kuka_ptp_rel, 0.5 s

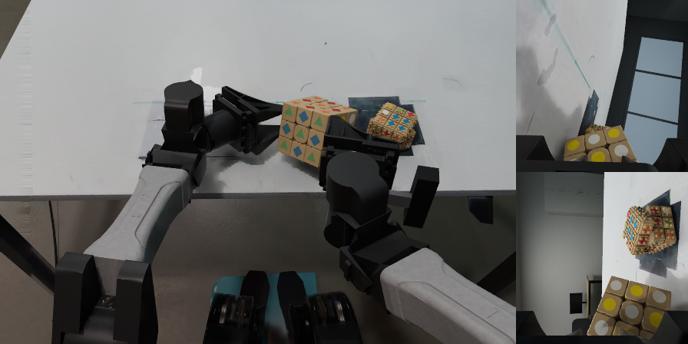R joints 26 111 75 24 41 94, 550 -70 125, 95 -27 -15, -16 -2 -99, 42. L joints -10 149 127 6 40 -87, 629 -2 69, 61 -76 -20, 23 -7 97, 39. Camera 110 48 629, 59 0 -81, -2 -100 -1

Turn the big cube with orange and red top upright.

R: PTP_REL {A1 -0.55, A2 -3.69, A3 3.94, A4 -4.89, A5 -1.83, A6 -1.79}
R: GRIP(41.4)
L: PTP_REL {A1 -0.90, A2 -6.71, A3 1.55, A4 -2.24, A5 -0.98, A6 -0.90}
L: GRIP(39.9)
